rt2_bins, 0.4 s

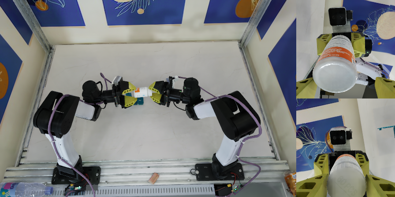R 325 -22 156, 28 95 -9, -21 -3 -98, 40. L 307 50 169, 8 -100 1, 17 2 98, 65. Camera -178 -11 956, 50 0 -86, -2 -100 -2

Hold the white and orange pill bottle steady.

0 128 128 128 128 128 128 173 129 119 128 129 127 128 78
